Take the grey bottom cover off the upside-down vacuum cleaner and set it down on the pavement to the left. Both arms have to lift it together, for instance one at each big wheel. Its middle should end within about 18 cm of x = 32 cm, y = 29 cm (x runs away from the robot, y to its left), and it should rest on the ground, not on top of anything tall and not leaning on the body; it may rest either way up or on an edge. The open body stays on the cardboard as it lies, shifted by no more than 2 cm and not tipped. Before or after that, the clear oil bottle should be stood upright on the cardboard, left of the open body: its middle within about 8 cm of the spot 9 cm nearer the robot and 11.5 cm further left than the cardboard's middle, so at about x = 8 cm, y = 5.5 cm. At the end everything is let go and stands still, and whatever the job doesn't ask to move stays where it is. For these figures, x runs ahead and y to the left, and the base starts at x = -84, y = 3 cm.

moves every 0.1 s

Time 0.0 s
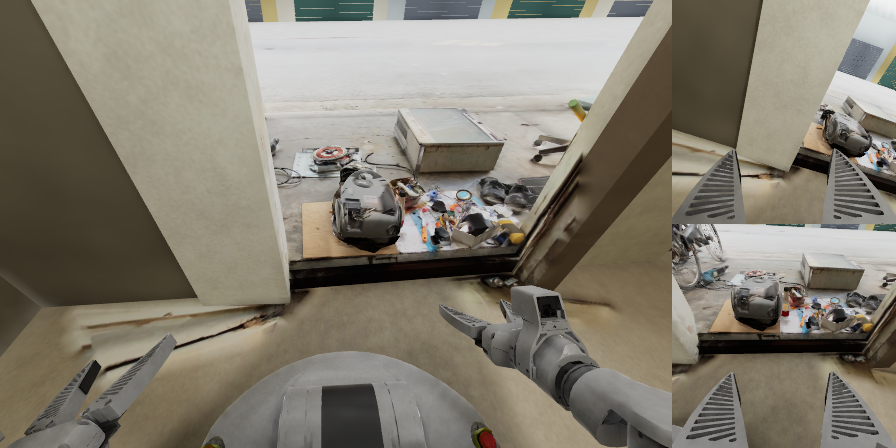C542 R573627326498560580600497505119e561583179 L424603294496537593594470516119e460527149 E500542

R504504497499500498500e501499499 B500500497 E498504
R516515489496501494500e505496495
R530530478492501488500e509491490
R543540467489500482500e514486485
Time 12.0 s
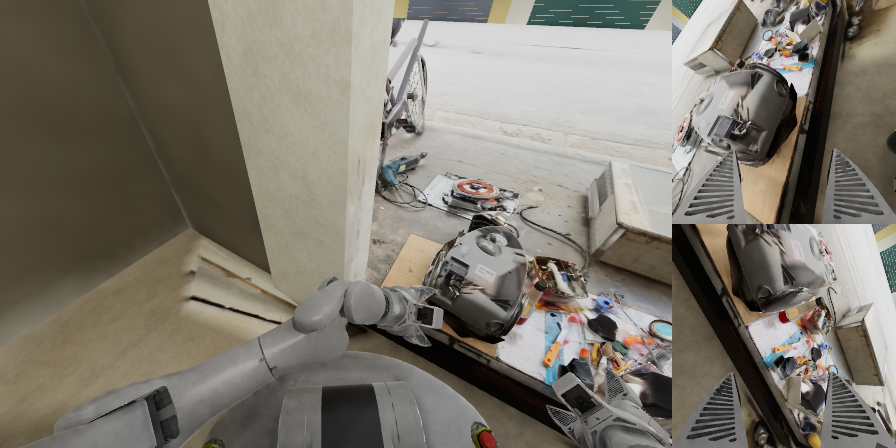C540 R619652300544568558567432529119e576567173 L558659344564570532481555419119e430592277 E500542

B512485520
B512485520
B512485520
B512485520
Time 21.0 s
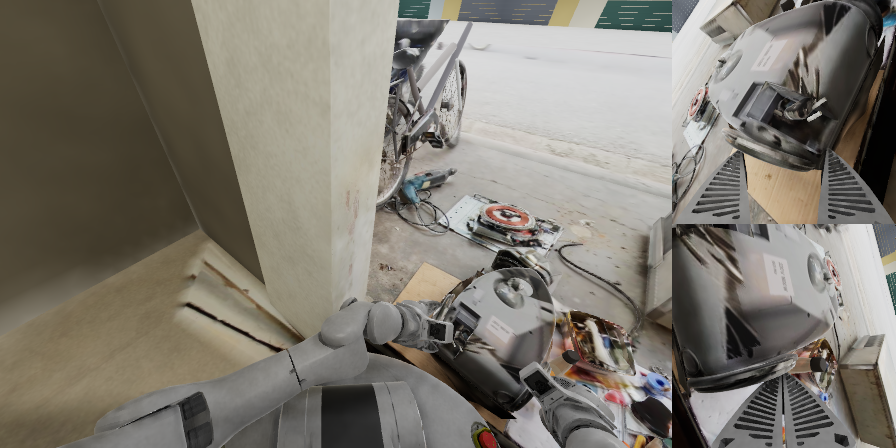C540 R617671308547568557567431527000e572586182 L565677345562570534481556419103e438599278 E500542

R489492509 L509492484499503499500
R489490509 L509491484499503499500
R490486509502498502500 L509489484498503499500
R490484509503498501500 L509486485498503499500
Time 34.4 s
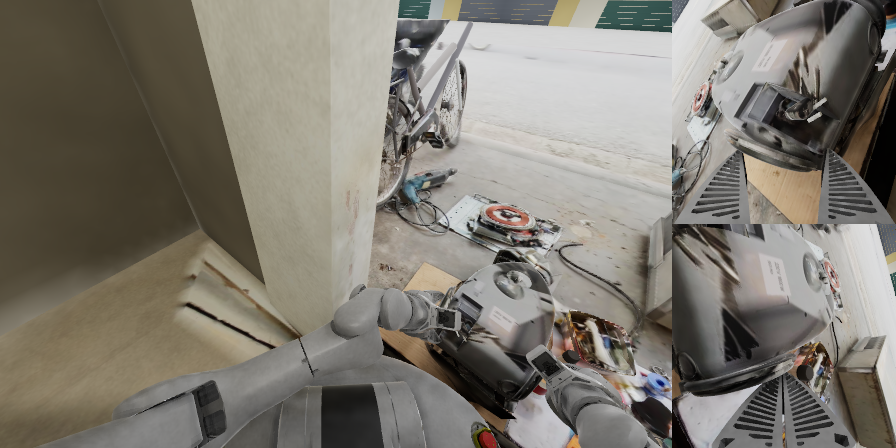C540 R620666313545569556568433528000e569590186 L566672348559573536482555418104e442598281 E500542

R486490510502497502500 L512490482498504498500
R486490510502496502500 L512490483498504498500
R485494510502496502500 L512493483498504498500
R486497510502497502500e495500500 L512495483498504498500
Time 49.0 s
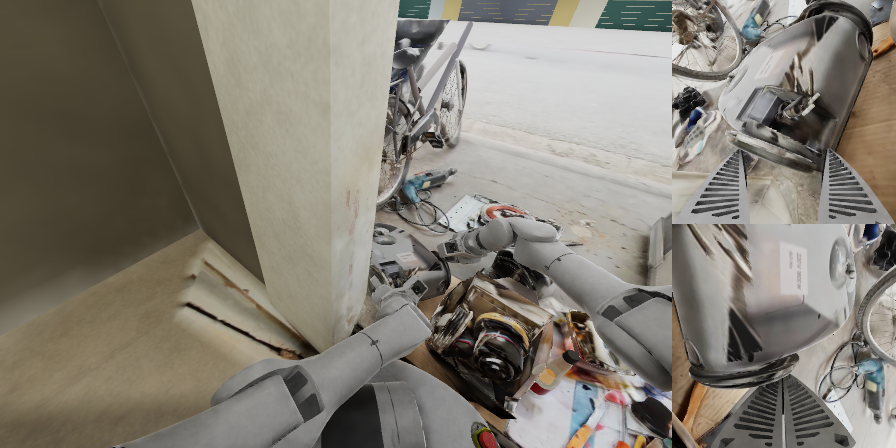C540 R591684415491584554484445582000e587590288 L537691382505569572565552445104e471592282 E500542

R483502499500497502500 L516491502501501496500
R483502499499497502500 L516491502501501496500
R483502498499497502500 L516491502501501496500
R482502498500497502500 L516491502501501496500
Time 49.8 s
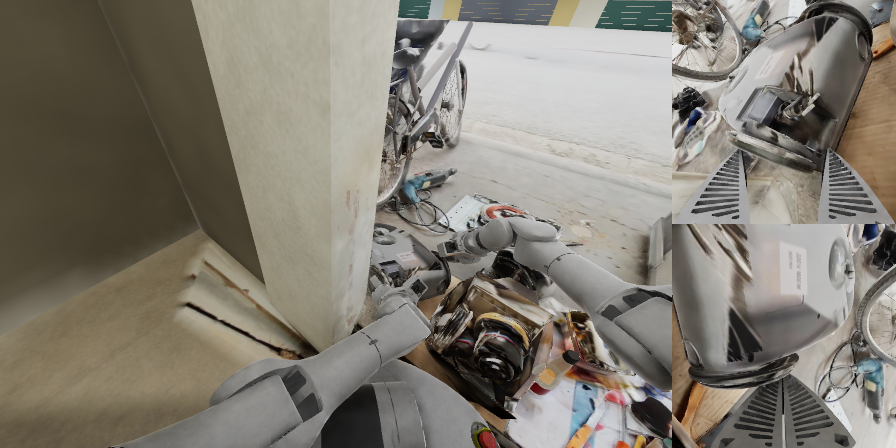C540 R591684415491583554484445582000e587590288 L537691382506569572565552445104e470592282 E500542

R483503498499497502500 L516492501501501496500
R482502498499497502500 L516492501501501496500
R482502498499497502500 L516491502502502496500
R482502498500497502500 L516491502502502496500
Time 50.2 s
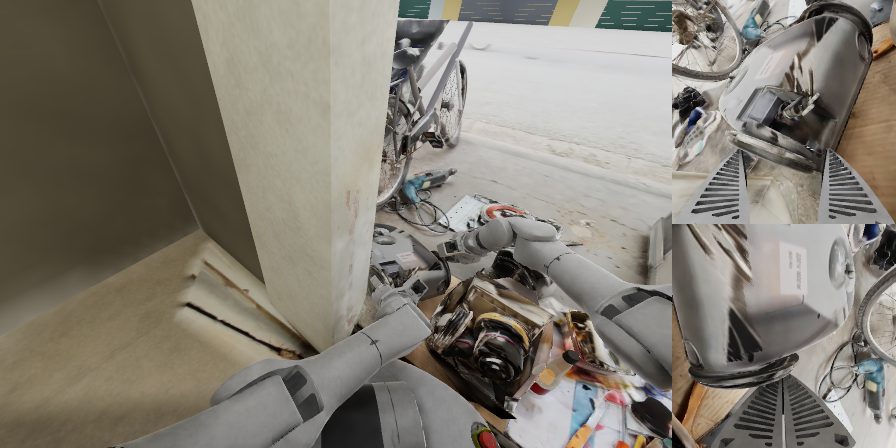C540 R591684415491584554484445582000e587590288 L537691382506569572565552445104e470592282 E500542

R483502498500497502500 L516492502501501496500
R483502498500497502500 L517492501501501496500
R484502498500497502500 L517491502501501496500
R484502499500497502500 L517491502501502496500
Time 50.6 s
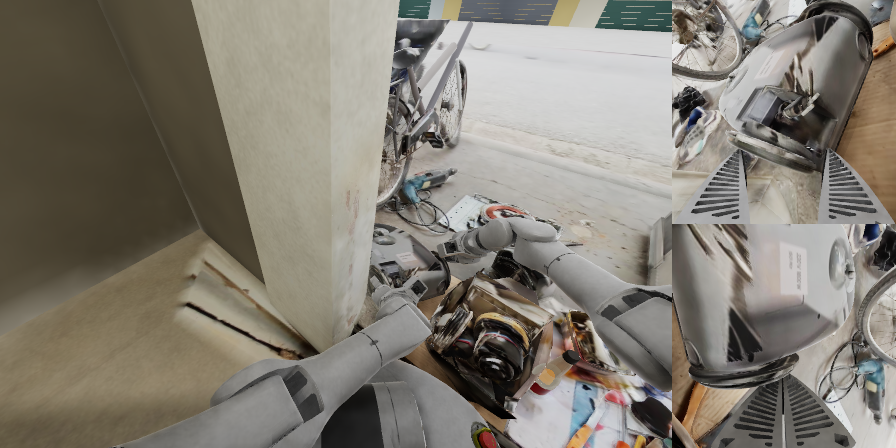C540 R591685415491584554484445582000e587590288 L537691382505569572565552445104e470592281 E500542

R483502499500497502500 L517491502501502496500
R483502499500497502500 L516491502502501496500
R483502499499497502500 L516491502502501496500
R483502498499497502500 L516491502501501496500
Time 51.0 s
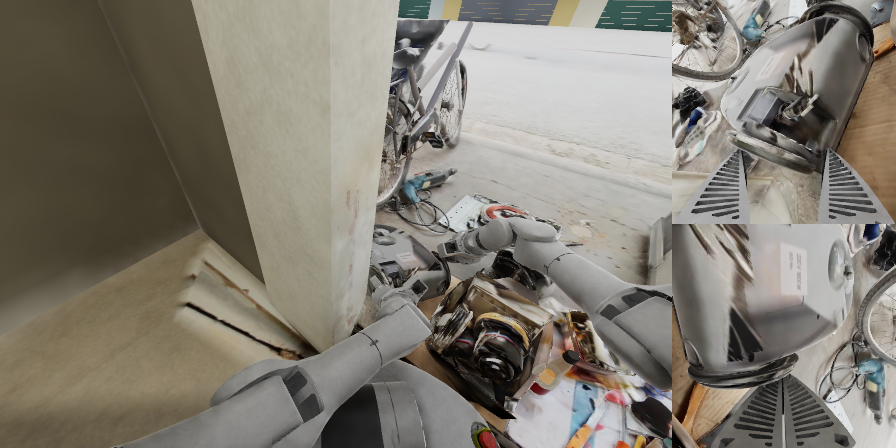C540 R591685415491584554484445582000e586590288 L537691382505569572565552445104e470592281 E500542

R483501498500497502500 L516492502501502496500
R483505499500497502500 L516496502501502496500
R483510499500497502500 L516499501501502496500
R484510499500497501500 L515500501501501497500
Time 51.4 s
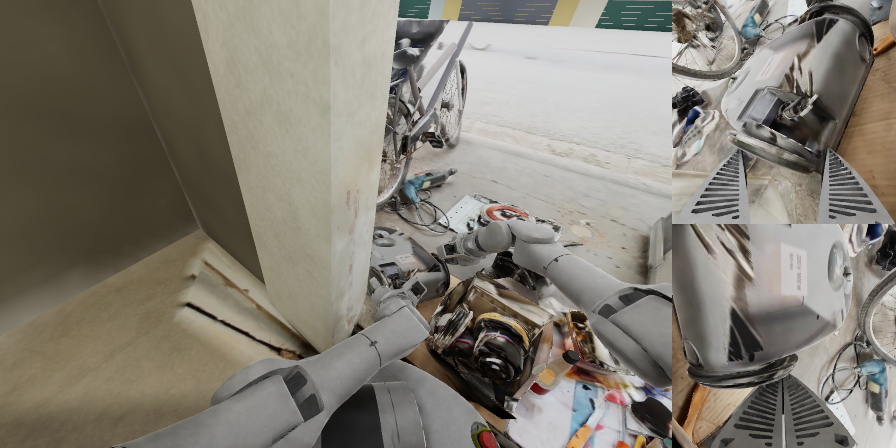C540 R591687414491584554484445582000e586590289 L537693382506569572565552445104e471592282 E500542

R486508500 L514499502501501497500
R489504501500498501500 L511498502501501498500
R492503500 L508499501
R496502500500499501500 L504500500500500499500e501494507
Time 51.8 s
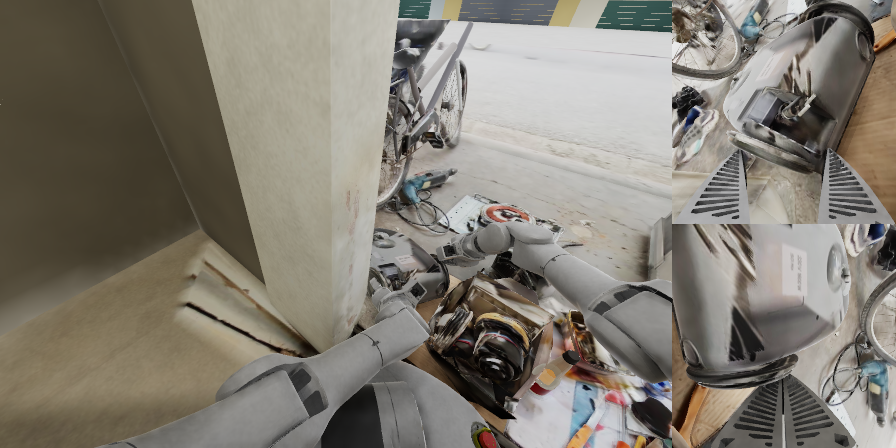C540 R591688415491584554484445582000e585590290 L537694382505569572565553445104e472591282 E500542

R499501500500500500500 L501501500499500500500e501493508
R501497500 L499498498
R504494500 L498497492
R503494499 L500494488
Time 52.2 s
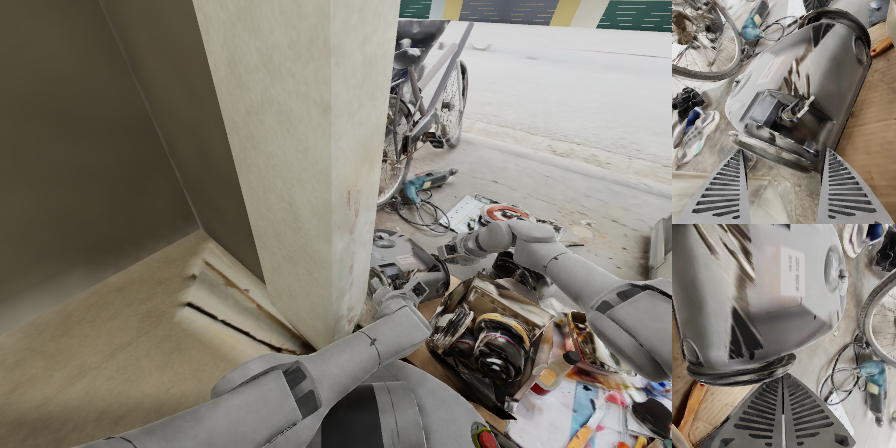C540 R592686415491584554483445582000e586590290 L538692381506569572565552445103e470592283 E500542

R502494498 L500493488
R501496496 L500491489
R503497495 L499491489500500500500
R502498496 L499495491
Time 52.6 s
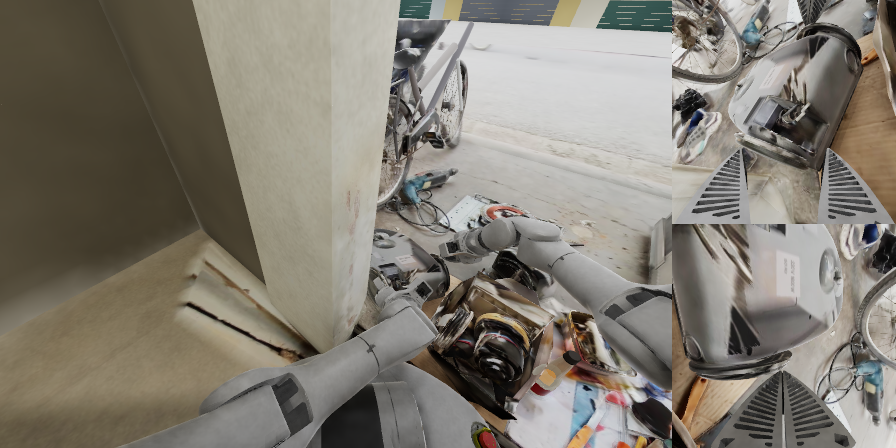C540 R592684415490583554483445582000e588590287 L539687378507569572565552445103e466595280 E500542

R504489493500502501514 L501483484500505497500e472512496
R505480489500502502506 L504467476500509495500e455517493
R507478484500503502507 L499466476500513493500
R508480482500504502500 L498474478500516492500
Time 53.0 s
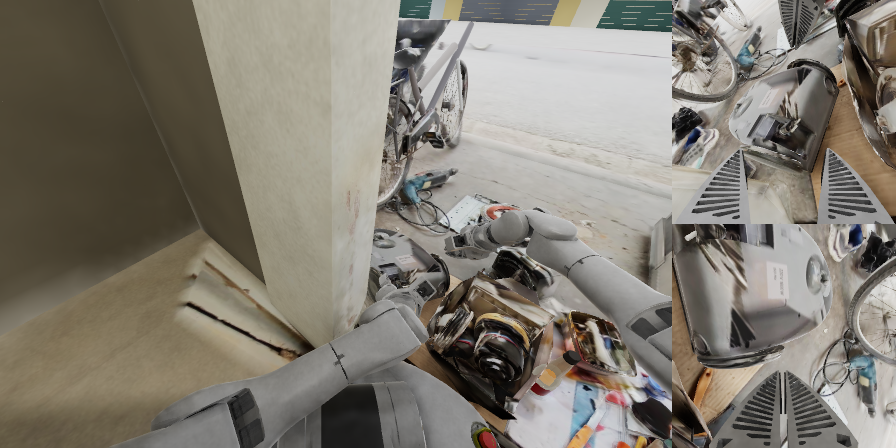C540 R593675412489583555487444582005e594591281 L542674370523566571561548436103e450599278 E500542

R509476477500506504512 L490474475501516492500
R510471473500507506512 L486468472501515492500
R512468467501510508523 L480464467501511494500
R512468463501512509518 L475465462500508496500
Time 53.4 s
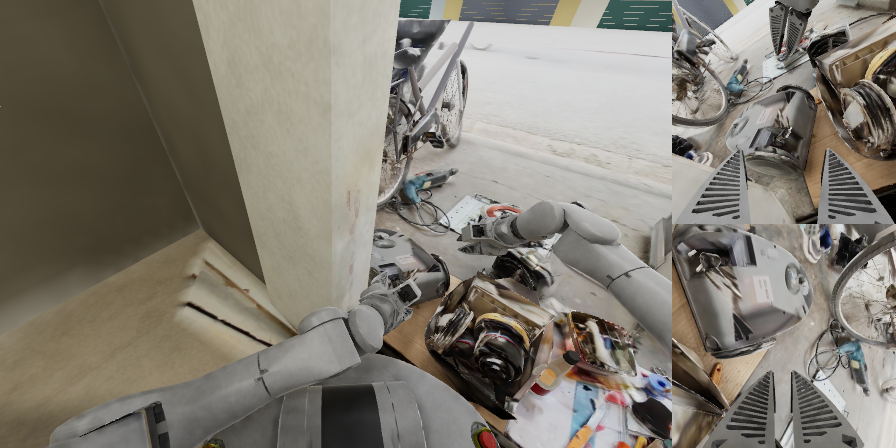C540 R598659403488580559504441581026e602592268 L538660359542561567552544427103e426598275 E500542

R511474461500512510526 L472468461499506497500
R510478462500512510519 L472469464499505497500
R507489472499508507521 L480481472499503499500
R502500481499504504513 L487493480
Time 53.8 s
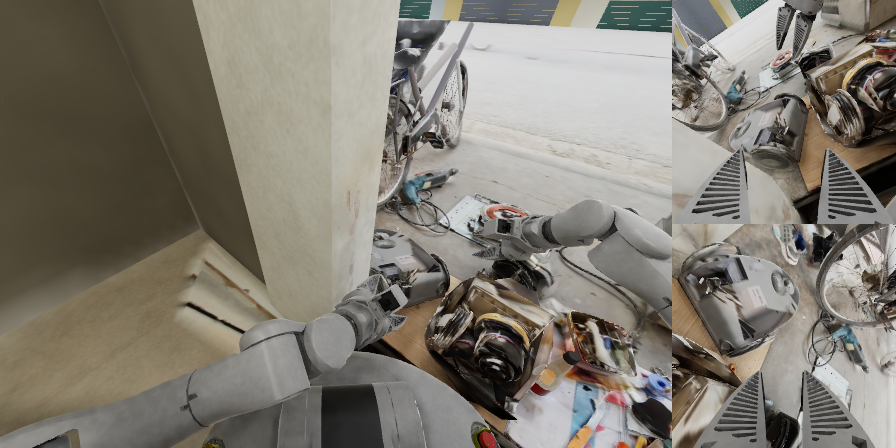C540 R602649393487578561521442578054e607593256 L530648347548560564549543424103e412595269 E500542

R502499489500503503507 L491496485499501500500
R502498491500504502500 L491495488
R502498492500503502500 L492496488500501500500
R502498492500503502500e505497493 L493497489
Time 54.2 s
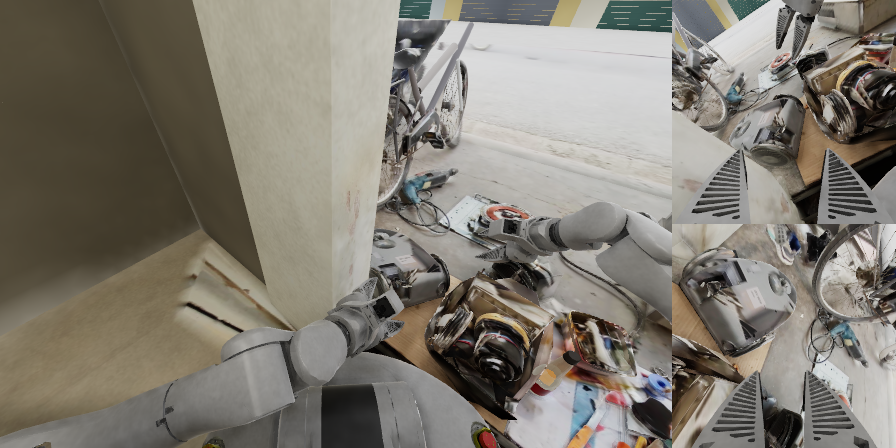C540 R603647390487577562526442577058e607593253 L527646343549559564548543424103e408594266 E500542

R501500494e505496495 L495499492
R503499496499502501508 L496499493
R503498496500502502508 L495498493499501500500
R503498496500502502505 L494498492e491494498
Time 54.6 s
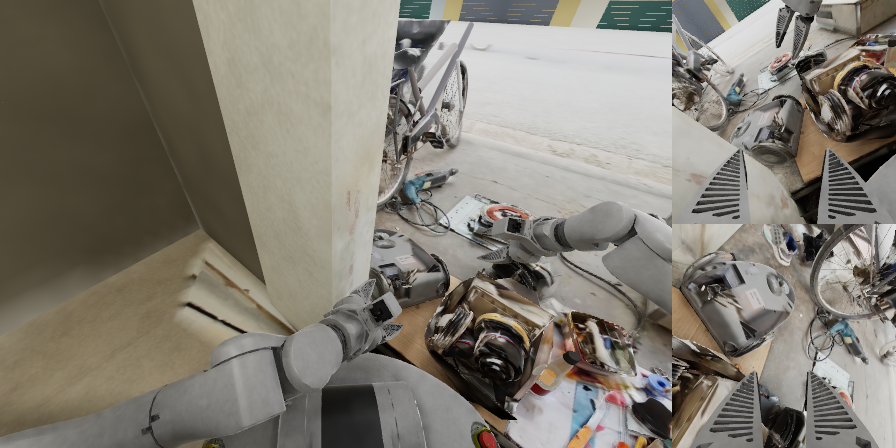C540 R603646389487577563529443577064e609593251 L526644341549559564547543423103e406593265 E500542

R501500495 L495499492
R501499496 L497497494
R501500496500502501500 L497498493500501500500
R501500496 L496500494
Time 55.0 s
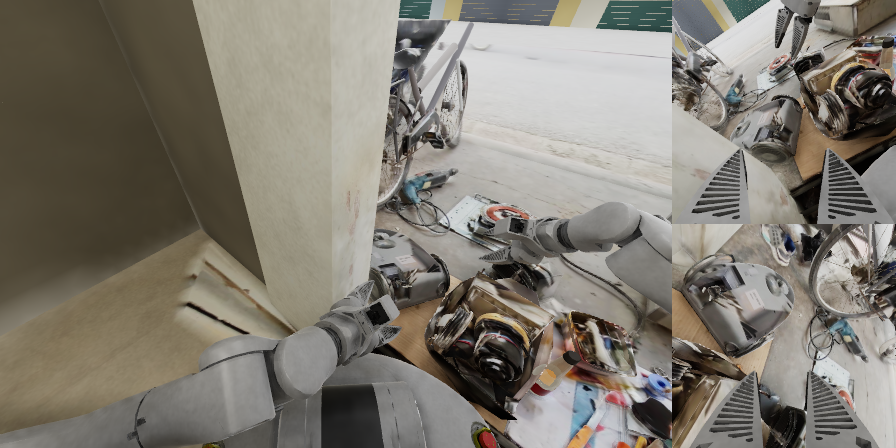C540 R604645387487577563531443576064e609593250 L524643339550559563547543423103e404592264 E500542

R501500496 L497500494
R502500497500501501500 L499498494
R501501498 L499499496
R501501497500501501505 L498500496
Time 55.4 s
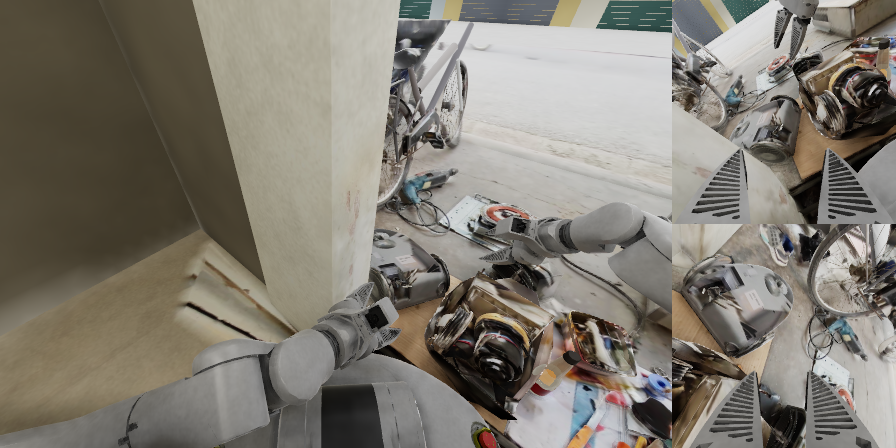C540 R604644387487576563532443576065e609593249 L524642337550559563546543423103e403591264 E500542

R501501497500501501505 L497500496
R501501497 L497500495500500500500e493494501
R501500497500501501500 L496500495e493493501
R501500497 L498498496
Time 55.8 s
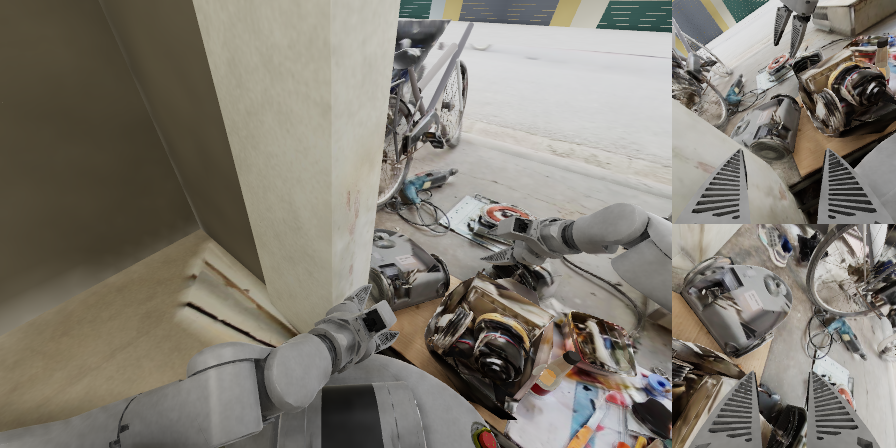C540 R604644386486576564533443575068e609593248 L523642336550559563546544423103e402590264 E500542

R501501497499502501500e504497497 L499497496500501499500
R501500497e504496497 L499498495
R502500497 L499498494
R500503497 L500499495
